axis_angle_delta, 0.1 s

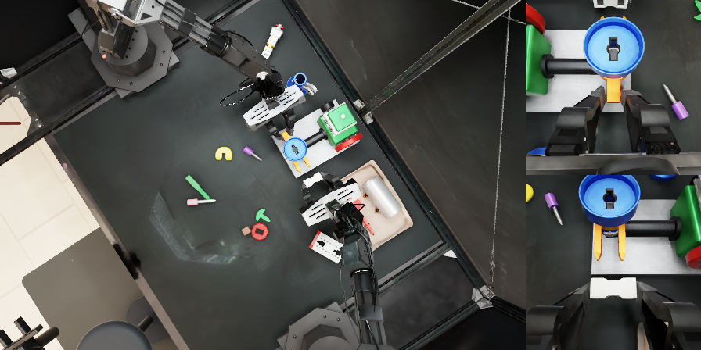R 210 -84 54, 4 57 -82, 100 -6 1, 45. L 214 55 63, -4 -55 -83, -100 5 1, 16. Camera 92 -31 1059, 2 3 -100, 84 -55 0

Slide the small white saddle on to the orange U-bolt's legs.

right position: -0.3 0.7 0.1; rotation: -0.22 0.91 0.36 0.7; gripper: 0.0
left position: -0.1 -0.3 0.0; rotation: -0.75 -0.42 0.51 0.3; gripper: 0.0
